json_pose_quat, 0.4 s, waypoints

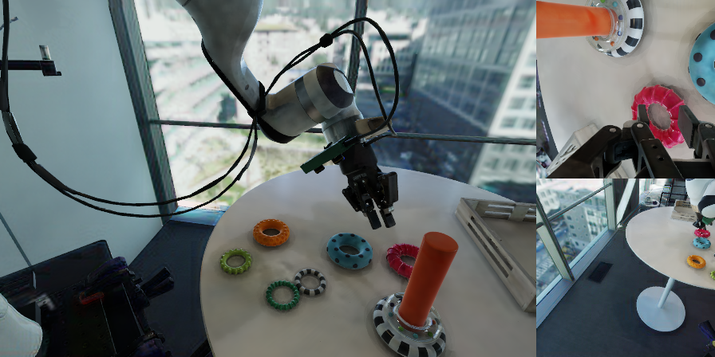R 652 -234 98, -8 -64 -76, 12 75 -65, 33. Camera 203 -437 432, 54 70 -47, 79 -61 0
{"arm": {"position": [0.652, -0.234, 0.098], "rotation": [0.019, -0.070, -0.936, 0.344], "gripper": 0.033}}

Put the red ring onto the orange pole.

{"arm": {"position": [0.708, -0.217, 0.077], "rotation": [0.030, -0.075, -0.936, 0.343], "gripper": 0.037}}
